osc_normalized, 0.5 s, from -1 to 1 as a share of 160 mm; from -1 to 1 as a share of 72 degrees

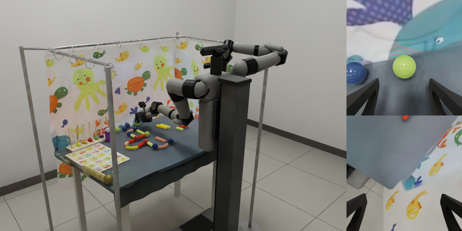R 198 -251 360, 29 1 -96, 62 -76 18, 89. L 629 56 44, 77 -3 -64, -14 -98 -13, 61. Camera -1063 1170 821, 72 -60 -34, -64 -77 0

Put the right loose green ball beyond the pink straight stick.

[0.000, 0.000, 0.000, 0.000, 0.000, 0.000, -0.99, 0.138, -0.011, -0.101, 0.001, -0.012, 0.044, -0.39]
